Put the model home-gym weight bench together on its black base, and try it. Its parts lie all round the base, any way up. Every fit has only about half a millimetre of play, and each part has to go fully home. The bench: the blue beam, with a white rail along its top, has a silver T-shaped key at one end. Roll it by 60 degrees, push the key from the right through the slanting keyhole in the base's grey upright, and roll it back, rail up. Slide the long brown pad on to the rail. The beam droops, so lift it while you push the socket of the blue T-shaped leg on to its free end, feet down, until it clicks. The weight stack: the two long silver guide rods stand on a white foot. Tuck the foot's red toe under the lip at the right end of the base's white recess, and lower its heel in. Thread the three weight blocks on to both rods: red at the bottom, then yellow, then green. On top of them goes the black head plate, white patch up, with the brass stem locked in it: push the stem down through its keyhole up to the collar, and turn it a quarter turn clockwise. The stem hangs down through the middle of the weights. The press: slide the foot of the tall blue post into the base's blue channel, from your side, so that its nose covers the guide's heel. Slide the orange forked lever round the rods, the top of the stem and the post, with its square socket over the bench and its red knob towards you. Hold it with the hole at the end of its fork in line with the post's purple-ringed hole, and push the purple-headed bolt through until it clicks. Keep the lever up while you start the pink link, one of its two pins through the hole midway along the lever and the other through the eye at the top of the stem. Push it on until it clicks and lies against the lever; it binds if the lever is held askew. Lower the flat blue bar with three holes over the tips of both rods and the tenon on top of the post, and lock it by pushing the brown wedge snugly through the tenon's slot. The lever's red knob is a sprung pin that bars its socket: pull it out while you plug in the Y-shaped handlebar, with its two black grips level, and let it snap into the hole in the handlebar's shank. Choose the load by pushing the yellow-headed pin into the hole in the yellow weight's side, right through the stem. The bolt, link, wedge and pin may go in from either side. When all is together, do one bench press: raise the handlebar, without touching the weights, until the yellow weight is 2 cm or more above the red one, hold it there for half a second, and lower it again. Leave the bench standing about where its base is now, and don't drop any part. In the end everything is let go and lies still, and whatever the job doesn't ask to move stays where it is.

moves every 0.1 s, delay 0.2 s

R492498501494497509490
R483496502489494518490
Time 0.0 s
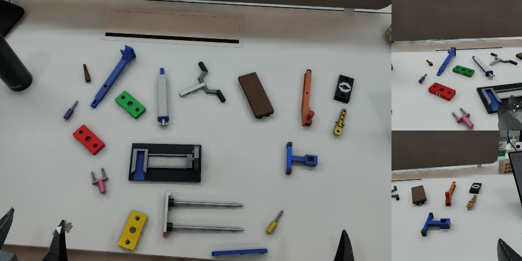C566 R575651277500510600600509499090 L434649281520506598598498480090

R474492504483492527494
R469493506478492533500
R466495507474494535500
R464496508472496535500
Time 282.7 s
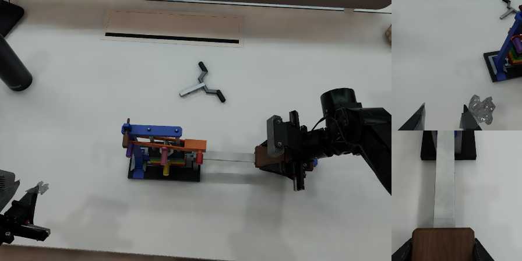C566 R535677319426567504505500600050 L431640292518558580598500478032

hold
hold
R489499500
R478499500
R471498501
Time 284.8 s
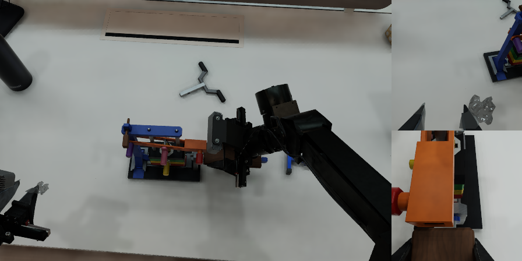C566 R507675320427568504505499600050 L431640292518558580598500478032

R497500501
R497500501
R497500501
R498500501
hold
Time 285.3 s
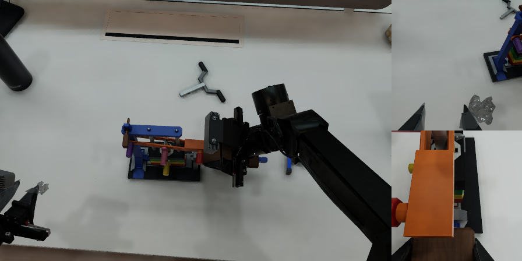C566 R506675320427568504505499600050 L431640292518558580598500478032

hold
hold
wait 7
R499499500500500501514
R499499500500500501512
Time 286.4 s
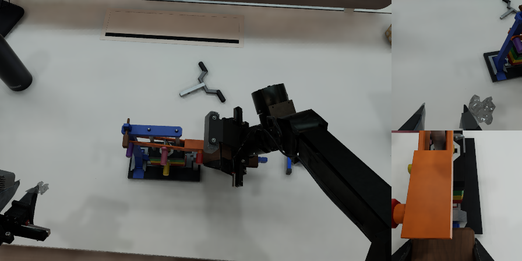C566 R506675320427568504505499600050 L431640292518558580598500478032

R499499500500500501509
R503503499
R504504500
R504504499
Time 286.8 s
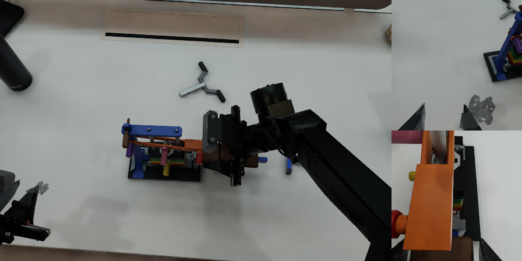C566 R504674320425566504504498600060 L431640292518558580598500478032

R510498500
R515492500
R517487499
R516482499
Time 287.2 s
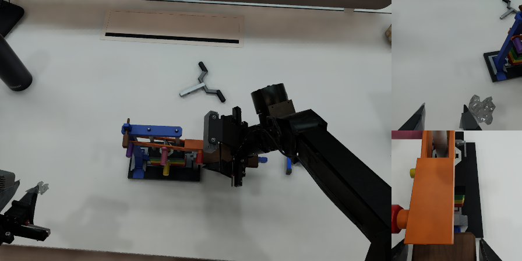C566 R507675319426567503505501600060 L431640292518558580598500478032

R509487499
R502492499
R498495499
R498495499
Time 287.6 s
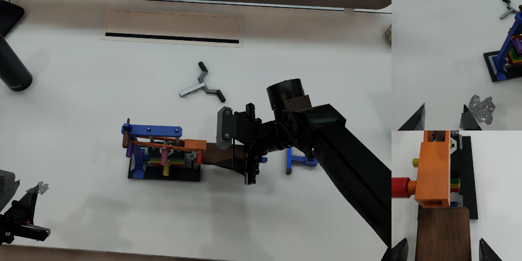C566 R512671320427568504506500600060 L431640292518558580598500478032

R498497498
R498497498
R499497499
R499498499
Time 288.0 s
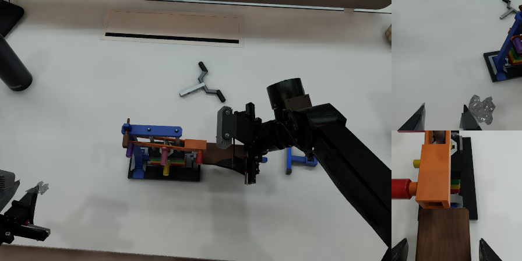C566 R511671320426567504506500600060 L431640292518558580598500478032

hold
hold
hold
hold
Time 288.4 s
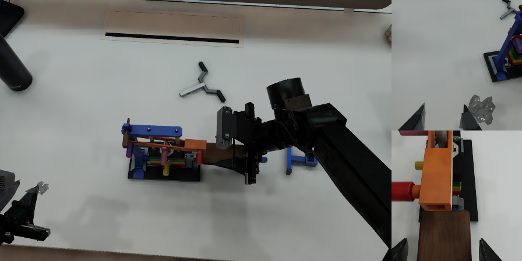C566 R511670320426567504505499600060 L431640292518558580598500478032

hold
R512493502501500499500
R524487505
R546489510501502497481
R561495514500503496481
R571504511499503495489
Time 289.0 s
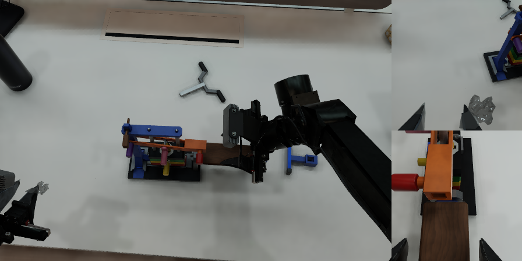C566 R519667321427568505505498600052 L431640292518558580598500478032

R574510508499502495500
R575515501497501495500
R575516497497501496500
R569520492498501497500
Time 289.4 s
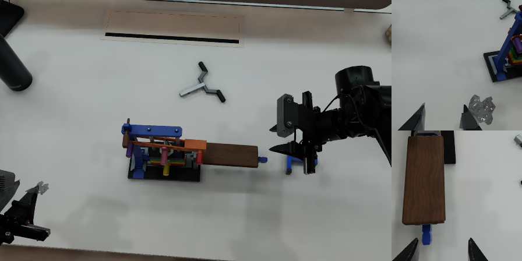C566 R547667325430571509510498599042 L431640292518558580598500478032

R564525489498501498500
R542529490
R522533491497499499500
R506522495
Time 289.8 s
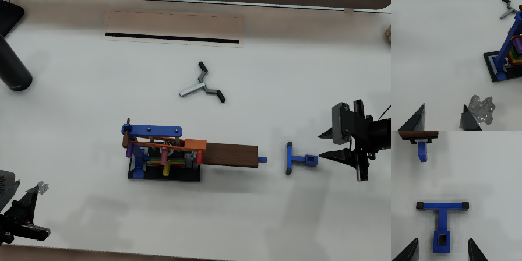C566 R571674322431572511514498599042 L431640292518558580598500478032

R503511498
R502505499
R502505499
R503505498
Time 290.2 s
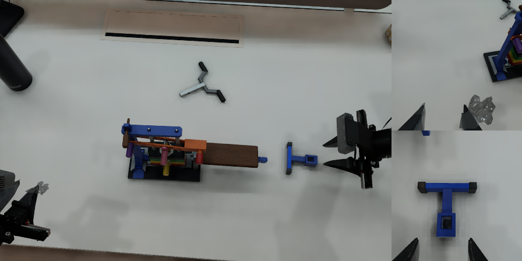C566 R572679321431572509512499599042 L431640292518558580598500478032

R502504498
R501502499
hold
hold
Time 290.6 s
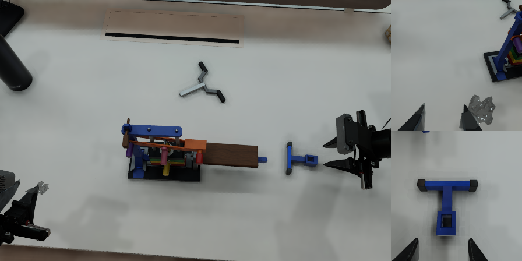C566 R572679321431572509512499599042 L431640292518558580598500478032

hold
hold
R495509501
R491515501
R491516502
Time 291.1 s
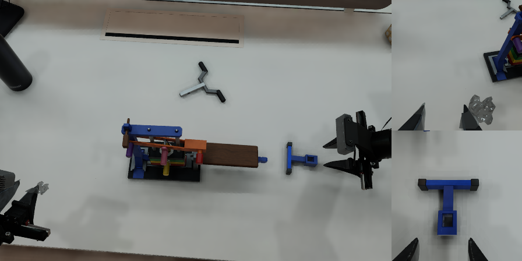C566 R572680321432572508512500599042 L431640292518558580598500478032

R491513503
R492511503
R493510502
R494508501
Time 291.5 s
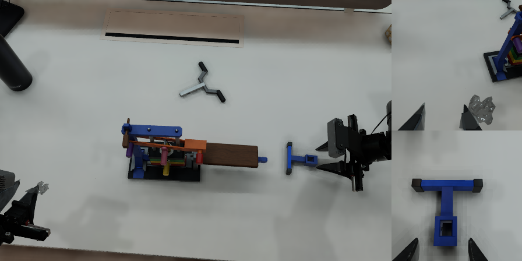C566 R569686321432573508512500599042 L431640292518558580598500478032

R496505501
R495505501
R494506501
R493507501
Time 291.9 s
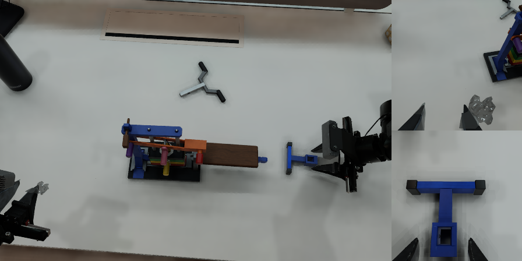C566 R568688322432573508512500599042 L431640292518558580598500478032

R494505502
R496503501
R497502501
R498501500
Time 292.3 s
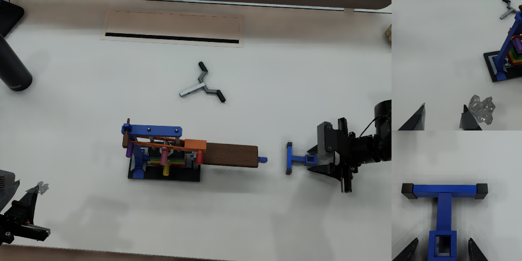C566 R566690322432573508512500599042 L431640292518558580598500478032

hold
hold
hold
hold
R499500500501500500460
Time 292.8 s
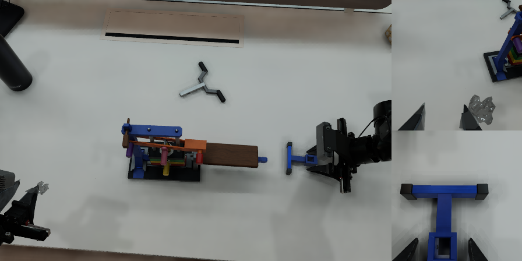C566 R566690322432573508512500599042 L431640292518558580598500478032

R500499500501500500460
R500500500500500499474
R501500499499500499480
R501500499500500499480
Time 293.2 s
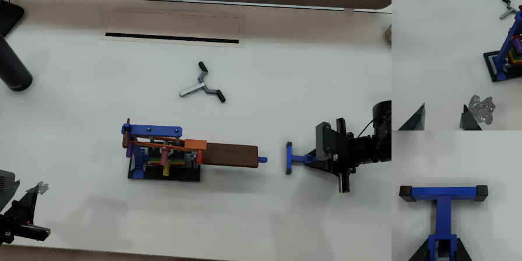C566 R565690322431572509512499599021 L431640292518558580598500478032

R501500499500500499480
hold
hold
hold
hold
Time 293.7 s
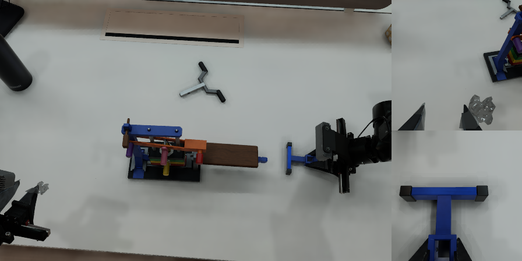C566 R565690322432573509512500599021 L431640292518558580598500478032

R499486500495505500490 L503486501500500500468
R498472501491509501490 L505472502501499501468
R493466501482519504490 L510453507503498503482
R489468499474527506490 L514445511504497504500
R488476497469532507490 L525451525506496505500
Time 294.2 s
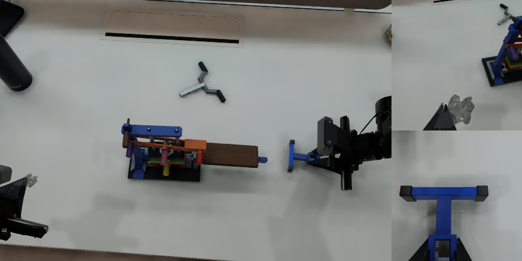C566 R565683322434574508523510597021 L434630293517556581598503478000

R488480498468533506490 L535461536508495505500
R488483499469534506490 L546481541509494504500
R488484499469534506490 L552493541511494502500
R488487500469534506490 L558506533512494500500
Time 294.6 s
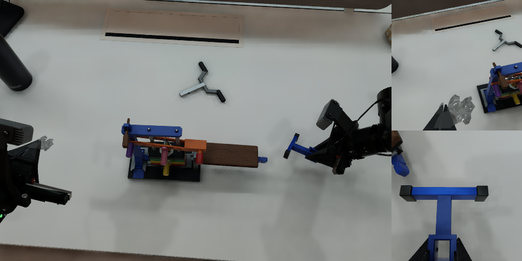C566 R562677321433574506557545569021 L448616305512550586597511480000

R489489500468533506490 L560513526513494498500
R488489500469533506490 L561520515513494496500
R488489500469533506490 L560523509512494495500
R488490500469533505490 L560525500512495494500
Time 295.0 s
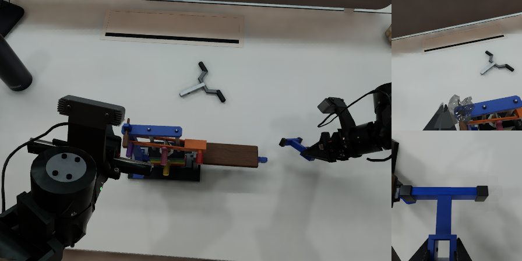C566 R559674320433574505574565518021 L473624314508539592598515486000

R488491499469533505490 L558528495511495493500
R488491500469534505490 L555533490510495493500
R489492500469534505490 L552537488509495492500
R489494500469533505490 L548543489508496492500
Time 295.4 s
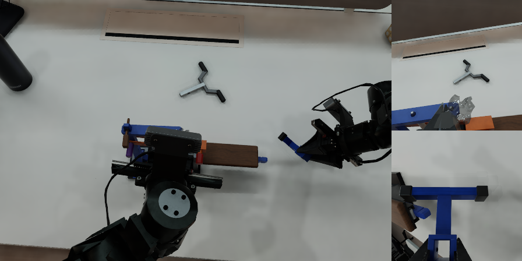C566 R555672319433574504567563461021 L497637312507527596599511490000

R489494500469533505490 L544546490508496492500
R488497500469533505490 L538550495507496493500
R488499501469533505490 L533553498505497493500
R486508501470533504490 L525554501504497494500
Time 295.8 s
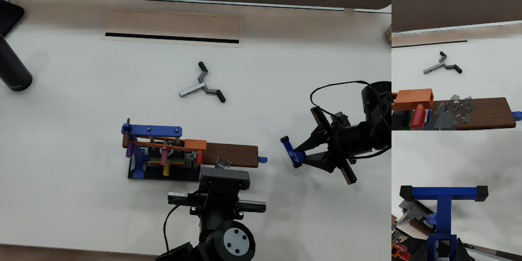C566 R553672318433574502540539417021 L515658308505519598600506493000

R484516501470533504490 L519553502504498495500
R476514502478524504490 L512540506503498496500
R471508504486516503490 L507527510503499497500
R478502504494508503490 L503509509502499497500
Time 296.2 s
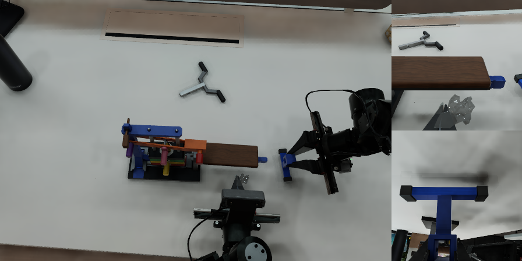C566 R548678317433574501504505400021 L524681308505516599600502495000

R490499504498504503490 L500501504
R499498503500502503490 L500497501
R500498502 L501498499
R499499502 L501498500
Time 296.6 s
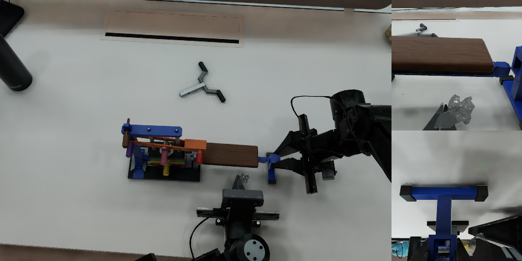C566 R542679318432573501497499400021 L524684311504515599600500496000

R499499502 L501498500
R499498502 L501498499
R499498501
R499499501
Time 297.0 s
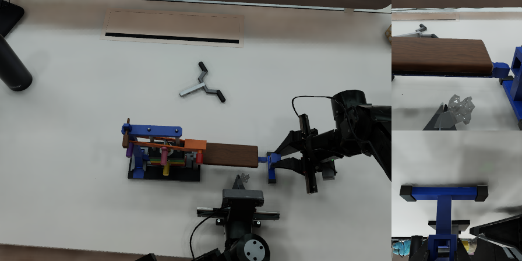C566 R542679318431573502497500400021 L524683311504515599600500496000

hold
hold
hold
hold
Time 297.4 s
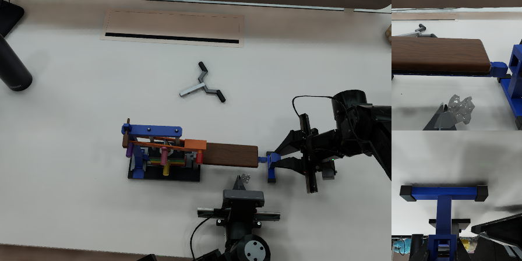C566 R542678318431572502497500400021 L524683310504515599600500496000

L500500510
L500500519
L500502516
L499507513
L501508511499501503500
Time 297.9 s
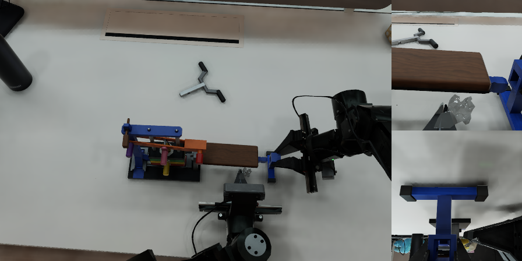C566 R542678318430572502497500400021 L524681315503513599600497497000

L501507512
L500507510
L500504510
L500499510
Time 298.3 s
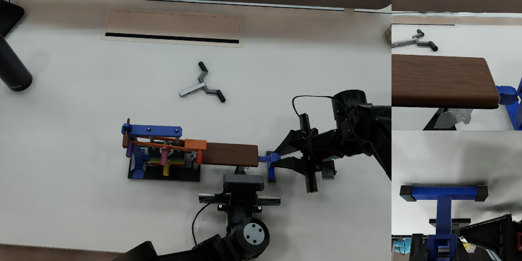C566 R542678318430572502497500400021 L525683319504514599600498496000

L500497507
L500495503
L500495501
L501496501
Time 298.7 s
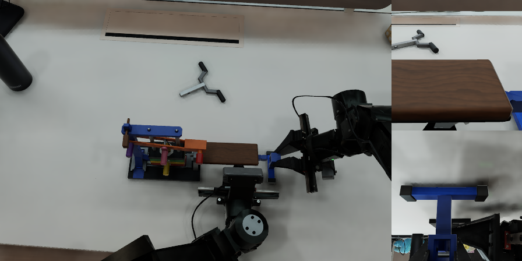C566 R542678318430572502497500400021 L524682321503515599600500497000

L501498501
L501498501
L501498501
L500498501
L501498500
L501498501
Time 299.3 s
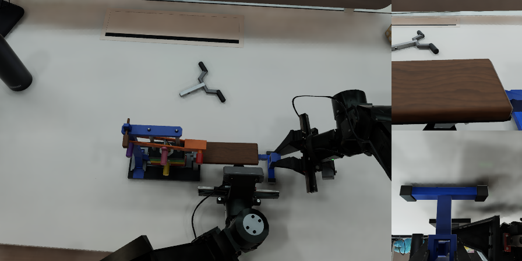C566 R542678318430572502497500400021 L524682321504515599600500496000

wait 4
R498499502499499500490
R497498504498498500490
R496499501
R494500498
R495500497
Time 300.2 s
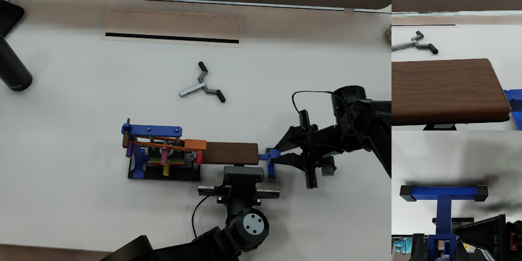C566 R542678320430572501497499400021 L525682322504515599600500496000

R497500498
hold
hold
hold
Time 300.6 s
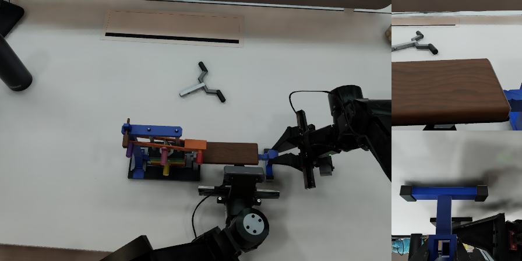C566 R541678320430572500498498400021 L525682322504515599600500496000

R499500498
R499500498
R499500497
R499500497
R496499499
R493499500
R493499500
R491499500
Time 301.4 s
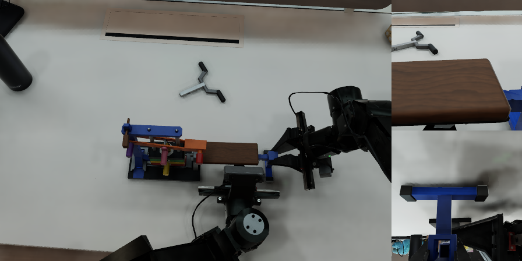C566 R540678319430572500498497400021 L525682322504515599600501496000

R492499500
R493500500
R493500500
R491500500
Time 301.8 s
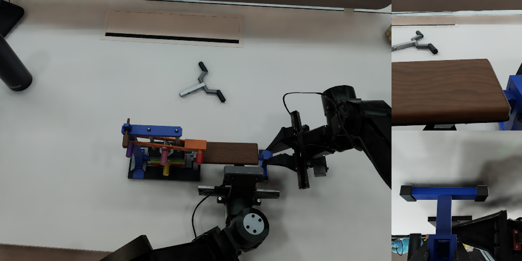C566 R537678319430571499498497400021 L525682322504515599600501496000

R493500500
R495500500
R495500500
R496500500
